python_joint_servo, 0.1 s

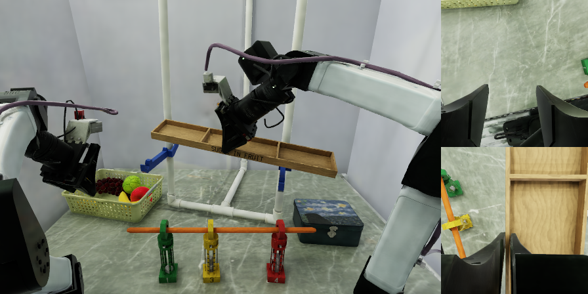R joints 48 85 100 -57 -14 -26, 229 -6 319, 31 70 -64, 95 -24 20, 4. L joints 27 48 64 -73 26 34, 173 332 230, 65 -16 -74, -24 -97 0, 52. Camera -321 -11 520, 94 3 -35, 3 -100 0
right.servo_j([0.842, 1.476, 1.738, -0.992, -0.242, -0.454])
right.gripper.move(0.004)
left.servo_j([0.466, 0.834, 1.120, -1.275, 0.461, 0.589])
left.gripper.move(0.052)

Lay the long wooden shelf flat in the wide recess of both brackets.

right.servo_j([0.817, 1.621, 1.906, -1.055, -0.286, -0.431])
right.gripper.move(0.000)
